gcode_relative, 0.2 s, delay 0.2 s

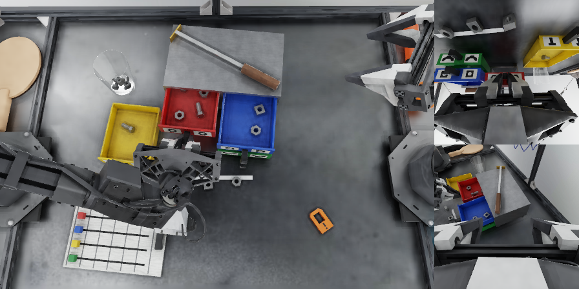R 141 -220 265, 40 68 -62, 87 -50 1, 76. L 63 67 82, 71 -8 -70, 11 99 0, 12. Camera -127 -1 688, 29 1 -96, 0 -100 -1

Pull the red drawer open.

T2 G91 G1 X-5.7 Y0.6 Z0.3 A0.0 B0.0 C0.0 S7.8
